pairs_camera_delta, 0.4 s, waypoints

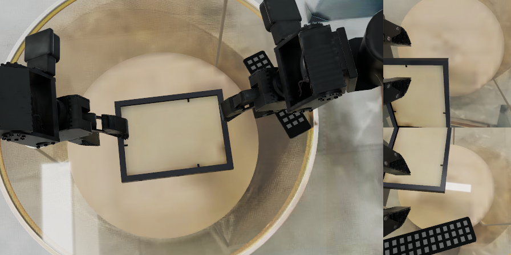R 86 -26 892, -34 23 91, 92 -10 37, 25. L -144 14 904, 39 19 90, 91 -21 -35, 21. Camera 920, 0 -26 -97

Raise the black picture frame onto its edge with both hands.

R: position x=-5 y=+8 z=+9 rotation rx=-3.0 ry=-1.4 rz=+2.0 grip=-7 | L: position x=+0 y=+0 z=+0 rotation rx=+0.0 ry=-0.1 rz=+0.0 grip=-1
